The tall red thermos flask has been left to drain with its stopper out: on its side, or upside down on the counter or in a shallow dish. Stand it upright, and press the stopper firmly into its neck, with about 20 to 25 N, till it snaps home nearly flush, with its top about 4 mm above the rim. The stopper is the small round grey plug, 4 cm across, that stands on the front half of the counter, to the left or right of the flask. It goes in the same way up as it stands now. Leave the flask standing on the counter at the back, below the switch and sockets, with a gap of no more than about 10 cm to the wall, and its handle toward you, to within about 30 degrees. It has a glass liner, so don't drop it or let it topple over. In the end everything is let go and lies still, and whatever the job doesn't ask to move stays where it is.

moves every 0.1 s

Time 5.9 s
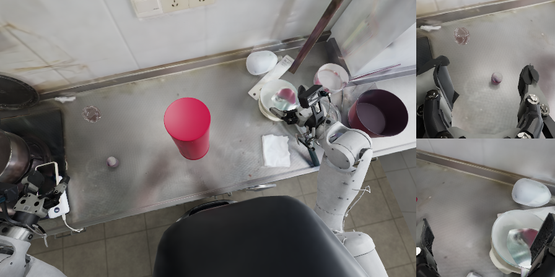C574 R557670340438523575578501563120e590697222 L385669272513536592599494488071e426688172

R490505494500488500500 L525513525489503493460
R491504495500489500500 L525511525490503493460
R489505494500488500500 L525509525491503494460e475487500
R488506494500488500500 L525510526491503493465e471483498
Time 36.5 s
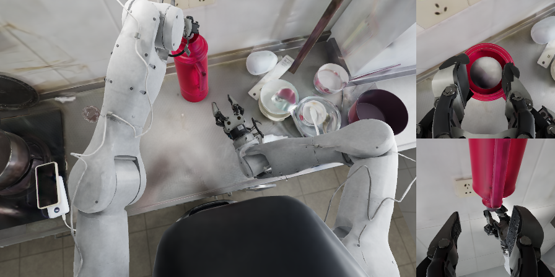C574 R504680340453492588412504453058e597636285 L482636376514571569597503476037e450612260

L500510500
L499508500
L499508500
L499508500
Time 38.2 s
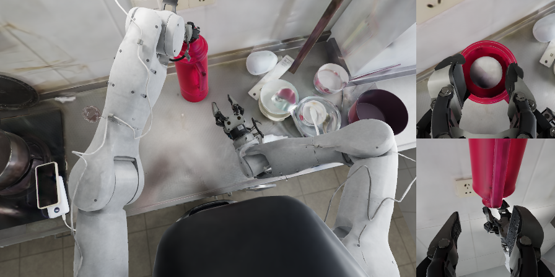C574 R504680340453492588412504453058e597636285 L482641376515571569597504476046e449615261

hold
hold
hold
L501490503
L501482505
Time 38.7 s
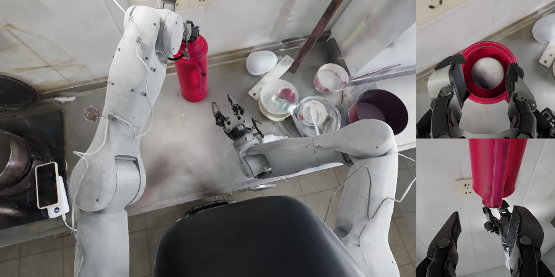C574 R504680340453492588412504453058e597636285 L482639377515571568597503475046e450614261

L502484504501500500460
L501493501501499500460
L500500500500499500466
L499501500500500501485e503499500
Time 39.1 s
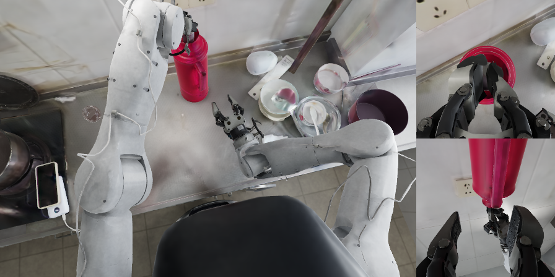C574 R504680340453492588412504453058e597636285 L482636377515571569597503476000e454611260

hold
hold
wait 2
L500505500
L500510500
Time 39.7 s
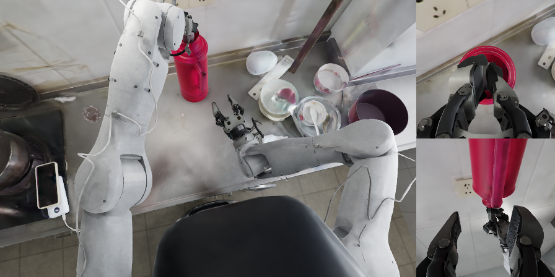C574 R504680340453492588412504453058e597636285 L483637377515571569597504476000e453612260

L499510500
L499509500
L499510500
L499511500
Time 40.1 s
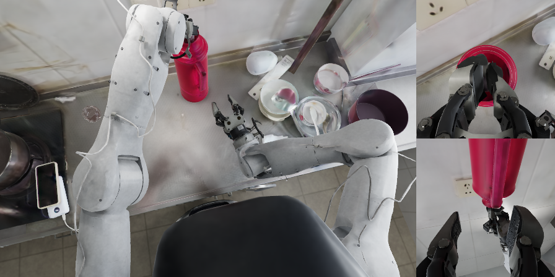C574 R504680340453492588412504453058e597636285 L483639378515570570597504476000e451614261

L499511500
L499513499
L498515499
L498517498
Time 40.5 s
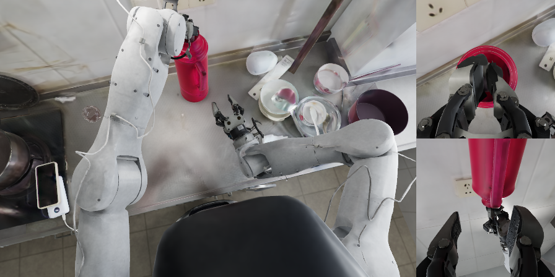C574 R504680340453492588412504453058e597636285 L483640378515569570597504476000e450615261

L498518498
L498515499
L498514498
L498515498497500500500
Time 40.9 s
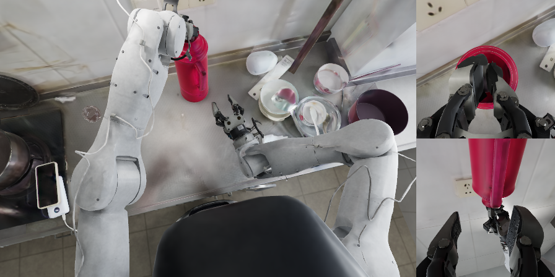C574 R504680340453492588412504453058e597636285 L483640378515569571597504475000e449616261

L498515498497500500500
L498515498497499500500
L498515497496499500500
L498515497496500500500
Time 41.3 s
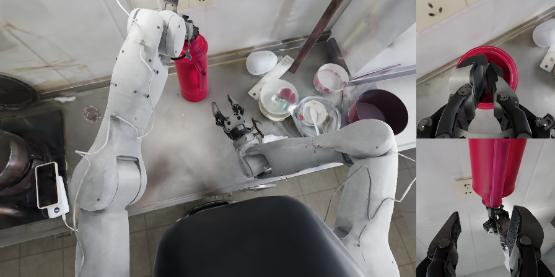C574 R504680340453492588412504453058e597636285 L483640378515569571597504475000e450616261

L498515497497500500500
L498515497497499500500
L498515497497499500500
L498515497497500500500
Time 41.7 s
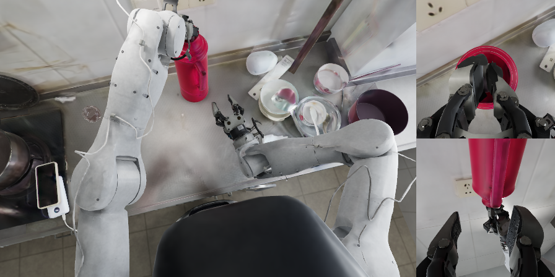C574 R504680340453492588412504453058e597636285 L483640378515569571597504476000e449616261

L498515497497500500500
L498515497497500500500
L498515497496499500500
L498515498496499500500
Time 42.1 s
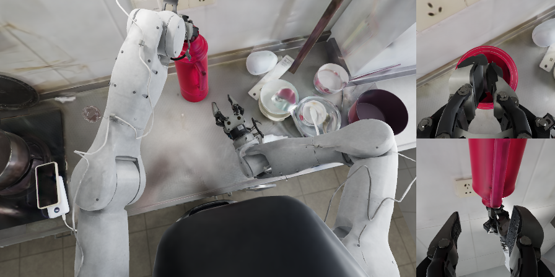C574 R504680340453492588412504453058e597636285 L483640378515569571597504475000e449616261

L498515497497499500500
L498515497497500500500
L498515497497500500500
L498515498497499500500
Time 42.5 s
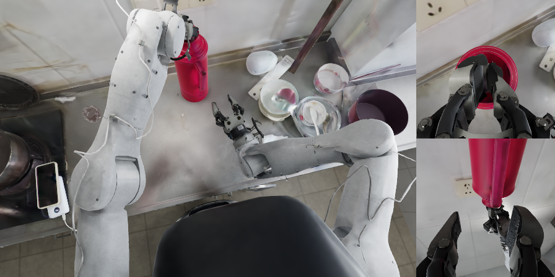C574 R504680340453492588412504453058e597636285 L483640378515569571597504475000e449616261

L498515497497499500500
L498515497497500501500
L498515498496500501500
L496494491496500500540
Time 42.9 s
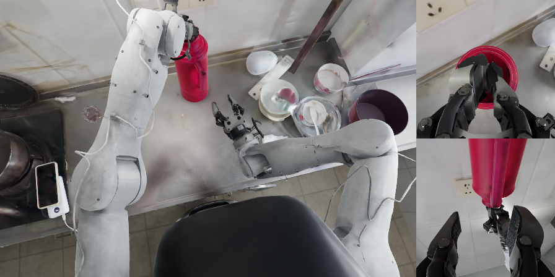C574 R504680340453492588412504453058e597636285 L483640377515570570597504475004e449615261

L495473484497499500540
L492471483500499500540
L496478484501500500540
L497491485500501500532
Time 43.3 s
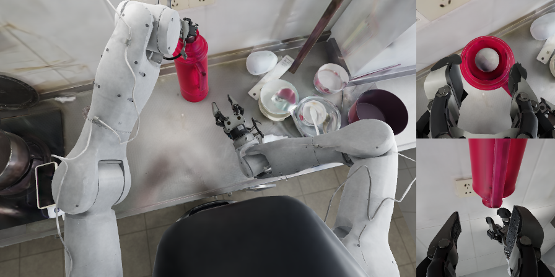C574 R504680340453492588412504453058e597636285 L480632371514571569597504476060e441614260

L497494488500501499519
L498495490500500499506
L498496492
L499497493
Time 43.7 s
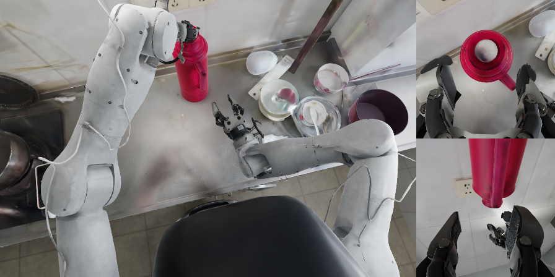C574 R504680340453492588412504453058e597636285 L480630367515571569597503476072e436615259

L498498494
L498498495
L498497495
L498497495
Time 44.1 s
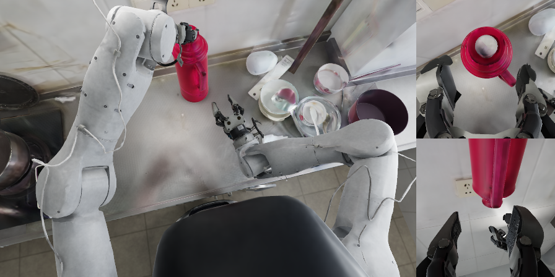C574 R504680340453492588412504453058e597636285 L479629365514571569597504476072e434615259

L499498497
hold
hold
hold
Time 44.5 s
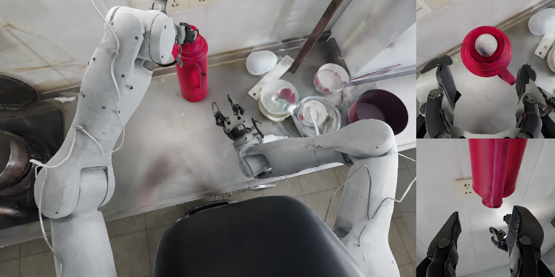C574 R504680340453492588412504453058e597636285 L479629364515571569597503476072e433615258

hold
hold
hold
hold
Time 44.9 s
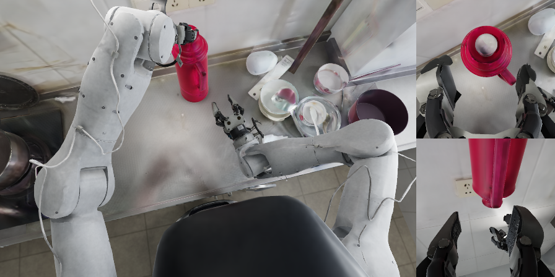C574 R504680340453492588412504453058e597636285 L479629364515571569597503476072e433615258

hold
hold
hold
hold
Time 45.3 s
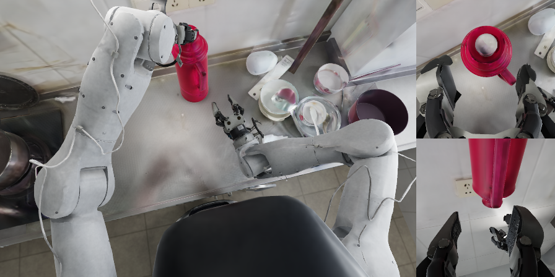C574 R504680340453492588412504453058e597636285 L479629364515571569597503476072e433615258

hold
hold
hold
hold
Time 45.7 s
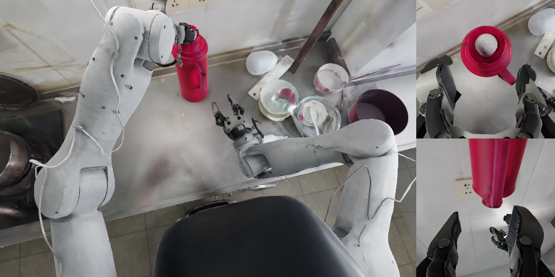C574 R504680340453492588412504453058e597636285 L479629364515571569597503476072e433615258

done
